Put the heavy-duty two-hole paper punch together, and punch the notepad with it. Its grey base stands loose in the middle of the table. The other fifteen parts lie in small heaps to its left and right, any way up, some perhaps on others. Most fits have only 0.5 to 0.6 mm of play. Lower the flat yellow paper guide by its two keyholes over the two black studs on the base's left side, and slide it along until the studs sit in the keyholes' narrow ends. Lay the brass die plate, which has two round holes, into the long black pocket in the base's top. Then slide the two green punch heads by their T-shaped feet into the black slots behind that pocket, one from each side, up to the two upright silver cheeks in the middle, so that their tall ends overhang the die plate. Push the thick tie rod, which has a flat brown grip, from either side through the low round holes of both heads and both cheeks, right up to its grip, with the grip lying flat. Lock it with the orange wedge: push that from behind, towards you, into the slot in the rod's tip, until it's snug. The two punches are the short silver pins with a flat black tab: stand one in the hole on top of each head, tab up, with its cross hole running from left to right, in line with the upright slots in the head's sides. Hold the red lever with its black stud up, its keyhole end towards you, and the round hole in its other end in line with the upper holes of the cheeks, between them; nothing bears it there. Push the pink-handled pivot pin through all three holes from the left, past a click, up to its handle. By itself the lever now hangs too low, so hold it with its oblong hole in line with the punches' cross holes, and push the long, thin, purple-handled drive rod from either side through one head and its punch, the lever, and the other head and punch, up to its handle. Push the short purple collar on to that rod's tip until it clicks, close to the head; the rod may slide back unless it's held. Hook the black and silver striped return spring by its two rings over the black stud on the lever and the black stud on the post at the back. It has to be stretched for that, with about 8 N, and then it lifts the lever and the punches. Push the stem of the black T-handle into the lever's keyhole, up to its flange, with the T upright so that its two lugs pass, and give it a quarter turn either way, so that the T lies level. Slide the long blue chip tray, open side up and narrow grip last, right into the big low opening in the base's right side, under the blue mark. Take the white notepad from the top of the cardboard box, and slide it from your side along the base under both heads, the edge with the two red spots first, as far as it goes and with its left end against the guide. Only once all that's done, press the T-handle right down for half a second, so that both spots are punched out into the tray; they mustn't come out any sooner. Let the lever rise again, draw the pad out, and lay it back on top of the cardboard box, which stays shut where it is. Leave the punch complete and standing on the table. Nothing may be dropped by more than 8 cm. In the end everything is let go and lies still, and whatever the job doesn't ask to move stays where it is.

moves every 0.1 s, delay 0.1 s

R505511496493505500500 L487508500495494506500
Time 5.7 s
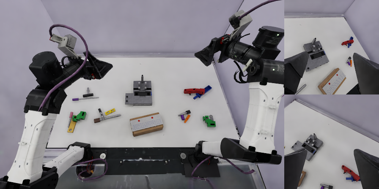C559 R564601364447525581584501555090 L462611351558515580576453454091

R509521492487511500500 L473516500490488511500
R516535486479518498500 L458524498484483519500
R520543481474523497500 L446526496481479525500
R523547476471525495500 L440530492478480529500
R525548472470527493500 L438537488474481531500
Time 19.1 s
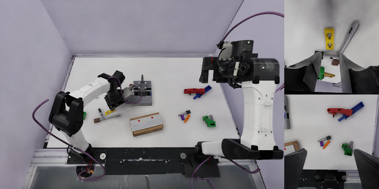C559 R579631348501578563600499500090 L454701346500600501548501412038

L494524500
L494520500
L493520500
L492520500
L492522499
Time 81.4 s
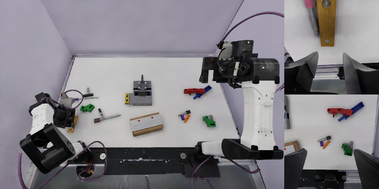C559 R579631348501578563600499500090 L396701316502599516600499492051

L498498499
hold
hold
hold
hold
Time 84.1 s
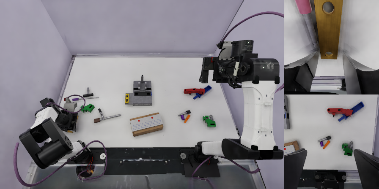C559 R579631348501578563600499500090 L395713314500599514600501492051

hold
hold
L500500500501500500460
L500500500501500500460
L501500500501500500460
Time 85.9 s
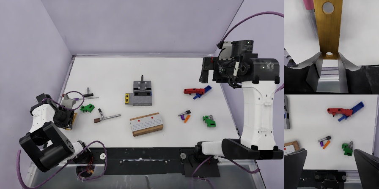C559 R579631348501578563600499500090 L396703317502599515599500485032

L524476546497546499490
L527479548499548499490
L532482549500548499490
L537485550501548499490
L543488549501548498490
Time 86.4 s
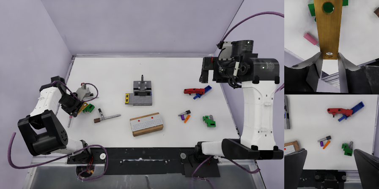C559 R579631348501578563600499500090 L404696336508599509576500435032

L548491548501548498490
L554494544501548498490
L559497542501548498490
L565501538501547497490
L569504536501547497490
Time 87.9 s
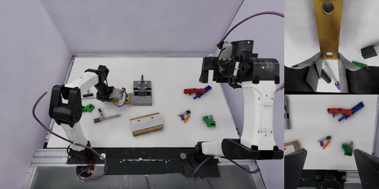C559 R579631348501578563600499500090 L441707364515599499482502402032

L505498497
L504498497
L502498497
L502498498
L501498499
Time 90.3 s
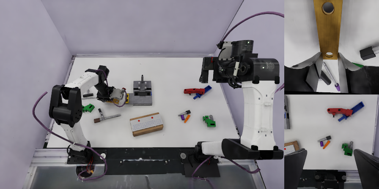C559 R579631348501578563600499500090 L442707364516599498482501402032

L497514501
L498516501
L497517501
L498515501
L497513501
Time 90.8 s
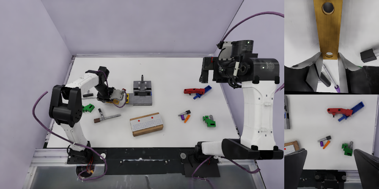C559 R579631348501578563600499500090 L442709363516599499482502402032

L498512501
L497512500
L498512499
L497512499
L498511499
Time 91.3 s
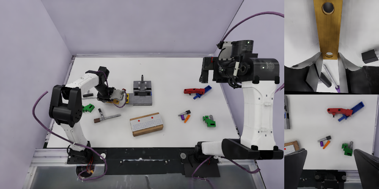C559 R579631348501578563600499500090 L442709364516599500482503402032

L498510500
L499507500
L499503500
hold
hold
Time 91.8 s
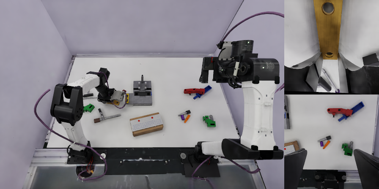C559 R579631348501578563600499500090 L442712364516599498481501402032

hold
L500499502501500500514
L501499504502499500512
L501499504502499500511
L501499503
L500488502
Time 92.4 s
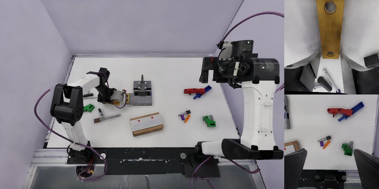C559 R579631348501578563600499500090 L442712364516599499481503402043

L499477502
L497477500
L496477499500500500500
L496482499
L496483499
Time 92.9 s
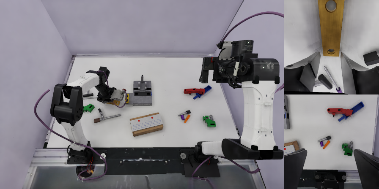C559 R579631348501578563600499500090 L442711364516599498481501402043

L497483503
L498483504
L499483505503500499500
L499483506503500499500
L499484505503500499500
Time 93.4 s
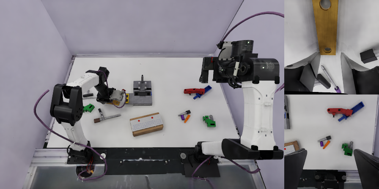C559 R579631348501578563600499500090 L441710363516599497481500402043

L500490503
L500497499
L501502498
L501503499
L501503500
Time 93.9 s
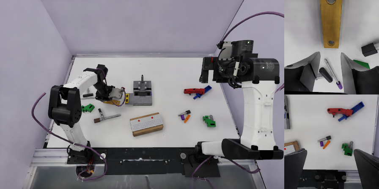C559 R579631348501578563600499500090 L441706364517599499481503402043

L500503500
L500503500
L500503500
L500503500
L500503500
L500503500
L500503500
L500502500
L500502500
L500502500
L500502500
L500502500
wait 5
L509491495499501499507
L517482489497503498507
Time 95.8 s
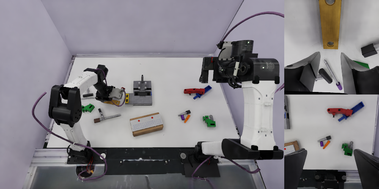C559 R579631348501578563600499500090 L441706364517599499481502402044

L523480490497502495506
L525481490497500492500
L524485491497498491500
L520487491498497492500
L518487493499497493500
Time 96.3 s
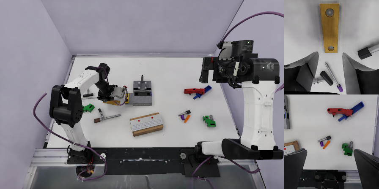C559 R579631348501578563600499500090 L447703363523597495479500402050

L516488494499497494500
L515487496500498494500
L514486498501498493500
L515486499501498493500
L513487498501498494500
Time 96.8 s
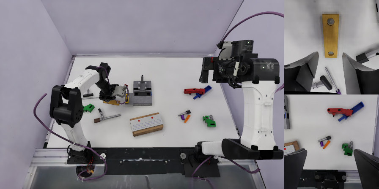C559 R579631348501578563600499500090 L451702363529596494480500402050

L511488499501498495500
L508489498501499497500
L507489498
L506490498
L506490498
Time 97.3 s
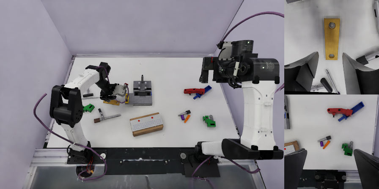C559 R579631348501578563600499500090 L452701363532595494481500402050

L505491498
L504491498
L502492499
L500495500
hold
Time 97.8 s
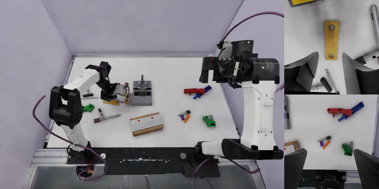C559 R579631348501578563600499500090 L454699362533594495482502402050

L499502500
L499503500
L499503500
L499503500
L499503500
L499503500
L499502500
L499502500
L499502500
L500502500
L500502500
L500502500
L499502500
L499502500
L500502500
L498512499
L497521498
L496525497
L497528497
L499524500
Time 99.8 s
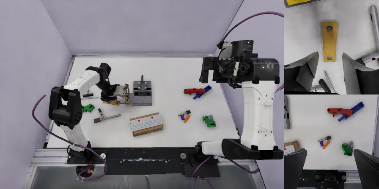C559 R579631348501578563600499500090 L453702361533594495482501402050

L499521502
L499516502
L499515501
L499515500
L498517499
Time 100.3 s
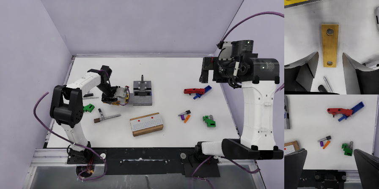C559 R579631348501578563600499500090 L454706362533594495482501402050

L498517498
L498517499
L498514499
L499511499
L498509498
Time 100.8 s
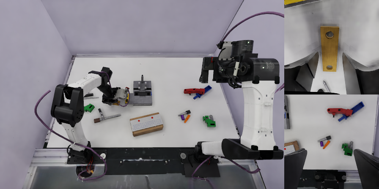C559 R579631348501578563600499500090 L454710362533594495482501402050

L498508497
L498507497
L498507497
L498506497
L499505499
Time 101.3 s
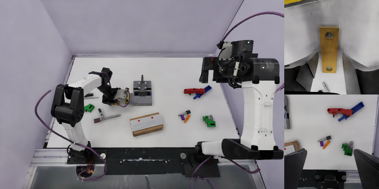C559 R579631348501578563600499500090 L453711361533594495482501402050

L499502500
hold
hold
hold
L499499500500499500460
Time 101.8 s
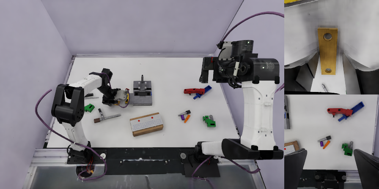C559 R579631348501578563600499500090 L453712361533594494481501402050

L499499501500499500460
L499499500500499500461
L499499500500499500469
L499499500500499500469
L499499500500499500469
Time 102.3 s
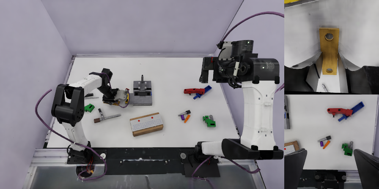C559 R579631348501578563600499500090 L453712361533594495481501402032

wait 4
L501476498
L502453496501500500490
L506442498501497500490
L511433501502494500490
L526439506501492503490
L537449507497490507490
L555454510497490507490
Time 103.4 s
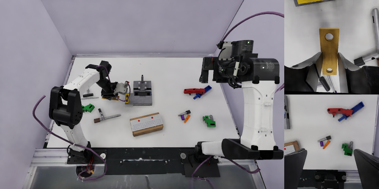C559 R579631348501578563600499500090 L456696363533594497487502401032

L564459511497489505490
L570471512497487503490
L573476513498486501490
L576489512499487499490
L576500511499489497490
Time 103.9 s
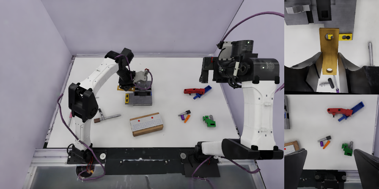C559 R579631348501578563600499500090 L483683371531595501496502400032

L565509511501492496490
L557511515504495494490
L537515511505497495490
L525516510506498496490
L514522506504499498490
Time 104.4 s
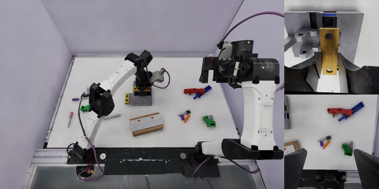C559 R579631348501578563600499500090 L504690374534594500502500400032

L507528501502500500490
L507516502503500499490
L508504505505500498490
L511491508507500497490
L511488509507500496490
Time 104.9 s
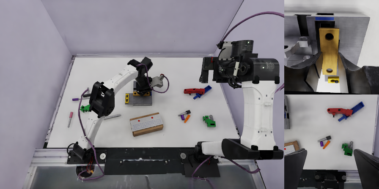C559 R579631348501578563600499500090 L503701372531595497503496400032

L509488506506500497490
L508488505506500498490
L507489504505500498490
L505489503504500498490
L505490501503501498490
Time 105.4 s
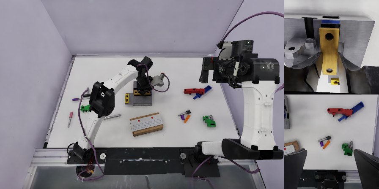C559 R579631348501578563600499500090 L504701374533595500503499400032

L503490500
L501491500
L500493500
L500496500
hold
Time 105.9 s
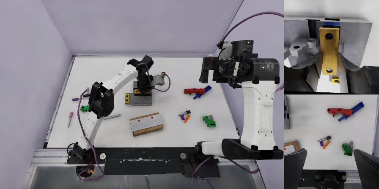C559 R579631348501578563600499500090 L505698375534594503503502400032

L499504499
L499504499
L499504499
L500504500
L500503500
L500503500
L500503500
L500503500
L500503500
L500503500
L500503500
L498505500496500502490
L496507500493500504490
L496507500494500504490
L495512496491501505490
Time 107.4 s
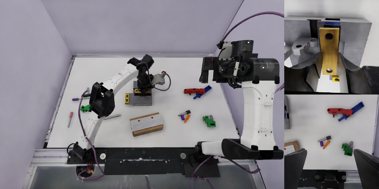C559 R579631348501578563600499500090 L506697375534594502503501400032

L492515491488501506490
L494511493490501505490
L495510493492501503490
L493508491493501503490
L494504493495500501490
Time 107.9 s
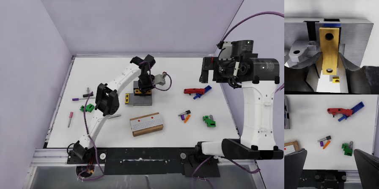C559 R579631348501578563600499500090 L506700375529596496502495400032

L496504496496500500490
L498505497497500500490
L498505497497500500490
L497505498
L497505499
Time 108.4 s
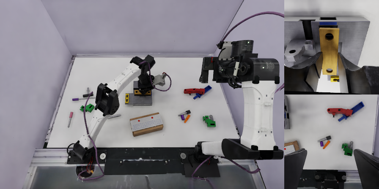C559 R579631348501578563600499500090 L505700374529596494502493400032

L497506500
L498505500
L499505499
L500504498
L501503499
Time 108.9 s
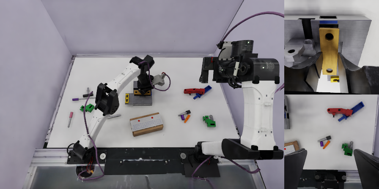C559 R579631348501578563600499500090 L504701374529595492502491400032

hold
L502499501
L502499501
L502498501
L502498501
L502498501
L502498501
L502498501
L501498501
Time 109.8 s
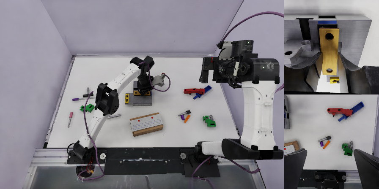C559 R579631348501578563600499500090 L504702374528596492502491400032

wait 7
L500499500
hold
L500499500
L501500499
L502500498
L501500498
hold
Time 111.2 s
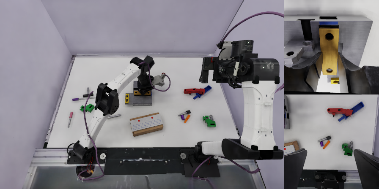C559 R579631348501578563600499500090 L504702374529595493502492400032

L499501498500500501490
L499501498
L499501498
hold
L500500499
hold
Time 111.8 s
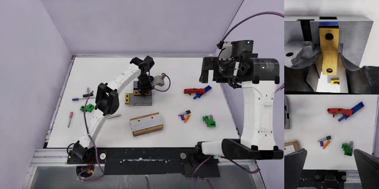C559 R579631348501578563600499500090 L504703374528596492502491400032

hold
hold
L500500500
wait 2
L499499501
hold
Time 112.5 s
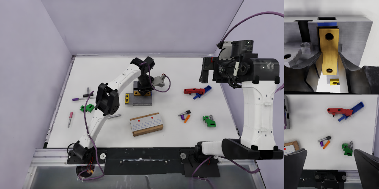C559 R579631348501578563600499500090 L504703373528596492502491400032

L500499501
hold
L500500501501501500490
hold
hold
hold
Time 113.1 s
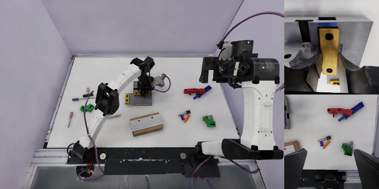C559 R579631348501578563600499500090 L504703374528596492502491400032

hold
hold
hold
L500500501
hold
L501500501
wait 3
L501500502
L501500502
hold
L501503499
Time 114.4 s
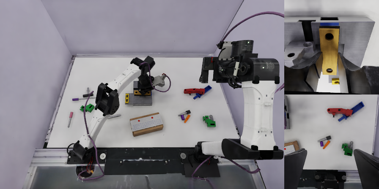C559 R579631348501578563600499500090 L505702375528596495501494400032

L500506497497500501490
L500508496497500501490
L500508497
L500507497
L500505498
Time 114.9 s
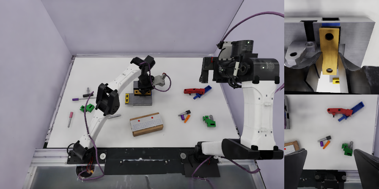C559 R579631348501578563600499500090 L505702375528596495501494400032

L501505498
L501504498
L501502499
L501502499
L502502499
L502502499
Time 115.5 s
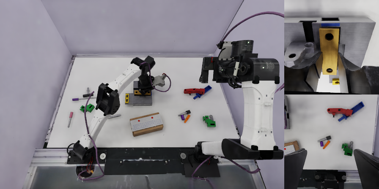C559 R579631348501578563600499500090 L505703375527596494501493400032

L502502499
L501502499500500499490
L500502499502499498490
L500503499503500497490
L500501500505500496490
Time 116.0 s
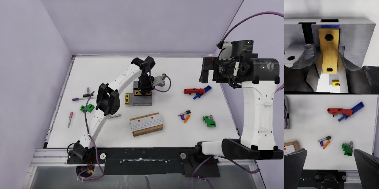C559 R579631348501578563600499500090 L505704374528596493501493400032

L500499501506500496490
L500499501506499496490
L500499501506499496490
L500499501506499496490
L500499501504499497490
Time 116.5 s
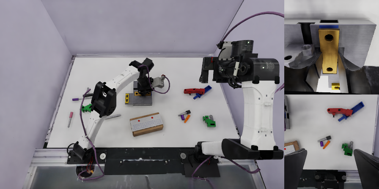C559 R579631348501578563600499500090 L505704374532595498501498400032

L499499501503499498490
hold
hold
L499506500499500501514
L499512498497500503500
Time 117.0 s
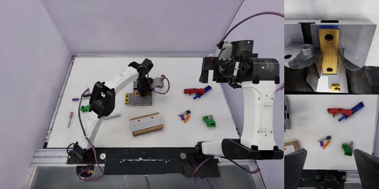C559 R579631348501578563600499500090 L505704374534594500501500400032

L499511498497500503500
L499509499498500502492
L491493500499499501491
L485476501500498501493
L485468500501499500500
